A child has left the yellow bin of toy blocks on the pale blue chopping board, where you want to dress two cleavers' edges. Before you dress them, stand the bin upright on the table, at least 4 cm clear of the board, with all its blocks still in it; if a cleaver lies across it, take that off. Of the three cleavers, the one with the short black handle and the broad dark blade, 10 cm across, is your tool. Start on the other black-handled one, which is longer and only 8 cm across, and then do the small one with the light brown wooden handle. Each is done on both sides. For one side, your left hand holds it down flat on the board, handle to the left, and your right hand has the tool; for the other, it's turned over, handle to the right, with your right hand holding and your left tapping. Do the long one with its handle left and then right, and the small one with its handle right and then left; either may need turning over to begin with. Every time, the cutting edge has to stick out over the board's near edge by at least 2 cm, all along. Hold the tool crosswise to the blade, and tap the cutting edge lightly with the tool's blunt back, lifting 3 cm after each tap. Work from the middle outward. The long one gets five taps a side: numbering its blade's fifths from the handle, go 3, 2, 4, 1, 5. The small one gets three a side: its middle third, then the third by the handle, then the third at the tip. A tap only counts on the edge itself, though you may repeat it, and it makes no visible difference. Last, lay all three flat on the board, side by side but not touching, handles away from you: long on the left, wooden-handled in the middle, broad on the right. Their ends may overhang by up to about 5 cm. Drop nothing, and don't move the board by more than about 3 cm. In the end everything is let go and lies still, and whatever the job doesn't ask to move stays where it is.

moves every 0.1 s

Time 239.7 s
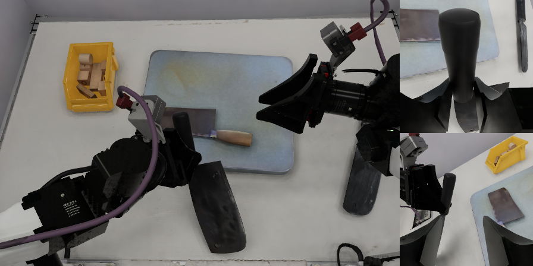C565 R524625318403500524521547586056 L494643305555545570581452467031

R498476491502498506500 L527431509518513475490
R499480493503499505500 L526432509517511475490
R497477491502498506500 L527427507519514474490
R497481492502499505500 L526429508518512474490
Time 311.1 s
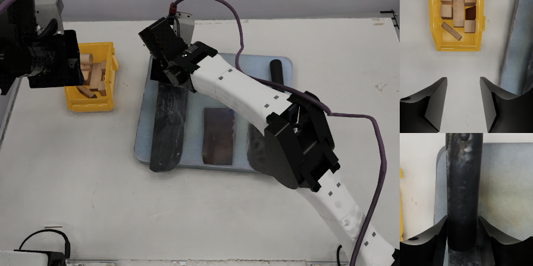C565 R474673372481571568596528498039 L430637347499578562600499503049

R510507501499503495490
R510508501499503495490
R509508501499503495490
R510506499499503495490
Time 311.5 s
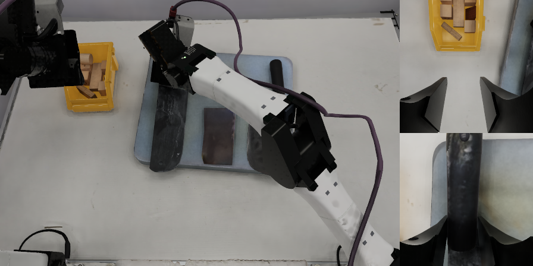C565 R473676372482571568596527497039 L430637347499578562600499503049

R510503499499502495490
R510501498500502495490
R510500498500502495490
R509500498500502495490
R510500498500502495490
R510500499500502495490
R510500499500502495490
R510500499500502495490
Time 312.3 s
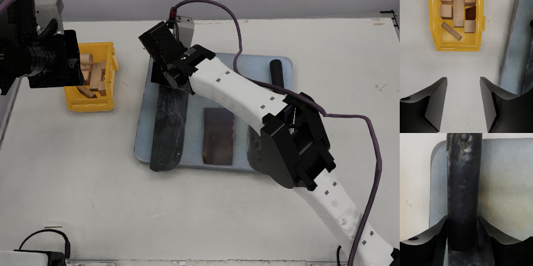C565 R474676373483571568596526496039 L430637347499578562600499503049

R509500498499502496490
R507500498499501497490
R506500497499501497490
R504500496
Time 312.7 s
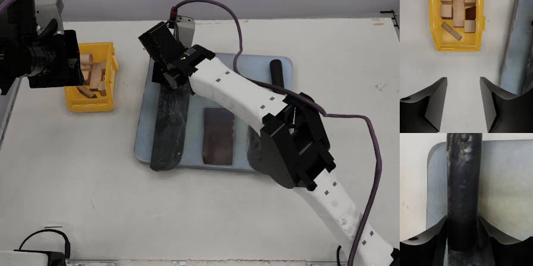C565 R475676373485571569597525495039 L430637347499578562600499503049

R503500496
R504501497
R502500497
R501501497
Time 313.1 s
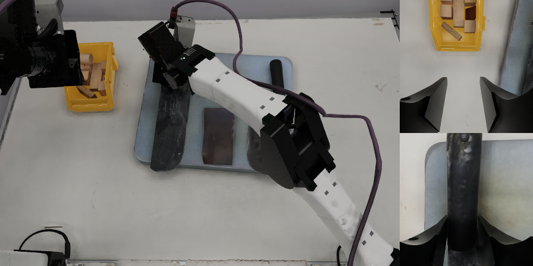C565 R475676373487571569597523494039 L430637347499578562600499503049

R501500497
R501500497
R500500497
R500501497
R500501498
R501501498
R501500498
R500501498
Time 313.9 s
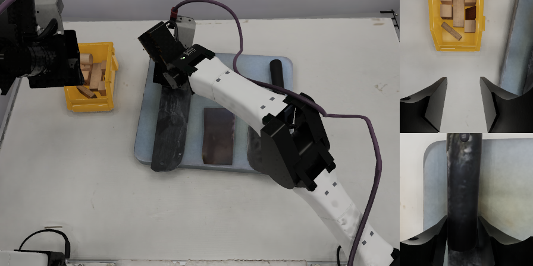C565 R476676372487572568597523494039 L430637347499578562600499503049

hold
hold
hold
R499500500500499501522
R499500500500499501522
